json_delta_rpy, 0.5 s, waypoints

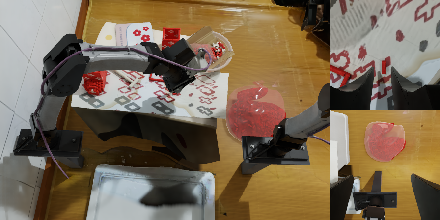R 281 -442 305, 48 -1 -88, 0 -100 1, 87. L 211 -49 42, 19 -46 -87, -93 -38 0, 25. Camera -252 -9 868, 41 1 -91, 3 -100 1

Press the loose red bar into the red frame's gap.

{"right": {"position": {"x": 0.1, "y": 0.0, "z": 0.2}, "rotation": {"roll": 0.0, "pitch": -0.1, "yaw": 0.0}}, "left": {"position": {"x": -2.6, "y": 0.3, "z": -20.8}, "rotation": {"roll": 0.4, "pitch": 0.2, "yaw": 0.2}, "grip": 0.30}}
